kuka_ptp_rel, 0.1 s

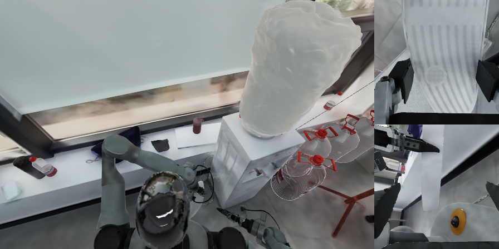R joints -148 36 70 118 89 -22 -54, 195 -235 461, 47 85 -25, 19 -37 -91, 91. L joints 129 79 -95 -115 7 -13 47, 281 -122 446, 1 -28 -96, 48 84 -24, 61. Camera -65 -62 1529, 64 3 -77, 4 -100 0

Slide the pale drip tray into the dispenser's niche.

R: PTP_REL {A1 -0.02, A2 0.09, A3 -0.53, A4 1.11, A5 0.64, A6 -0.08, A7 1.67}
R: GRIP(91.9)
L: GRIP(20.0)
